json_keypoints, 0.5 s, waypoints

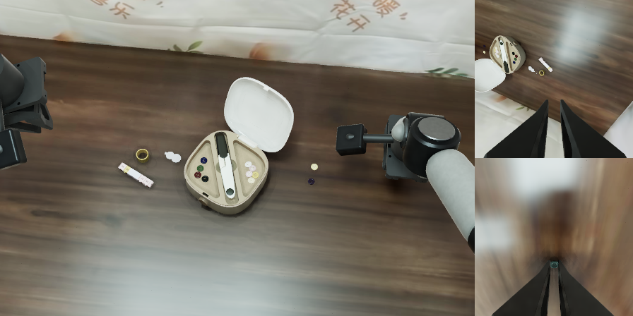R 540 -176 13, 1 0 -100, 100 0 1, 9. L 449 334 232, 1 -29 -96, -28 92 -28, 14. Camera 21 21 1118, 42 5 -91, 12 -99 0
{"right": {"points": [538.7, -175.8, 133.0, 525.1, -175.5, 12.9, 554.6, -175.6, 13.2]}, "left": {"points": [447.9, 369.2, 346.6, 444.1, 350.1, 227.0, 453.7, 318.4, 236.7]}}

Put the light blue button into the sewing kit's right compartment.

{"right": {"points": [507.2, -107.5, 186.7, 500.2, -115.5, 66.5, 525.5, -112.2, 67.5]}, "left": {"points": [448.0, 369.3, 346.8, 444.2, 350.4, 227.1, 453.9, 318.3, 237.0]}}
